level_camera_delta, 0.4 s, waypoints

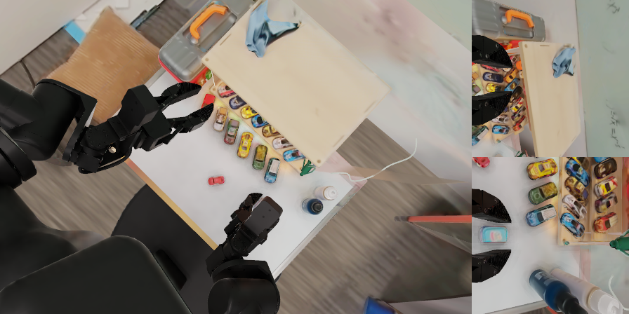R 64 1062 -24, 37 84 41, 74 0 -67, 42. L -77 829 190, 69 55 47, 57 -2 -82, 36. Camera 1097, -1 100 9, 100 1 0

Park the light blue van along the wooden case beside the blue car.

R498510501500499500501 L500500500500500500501
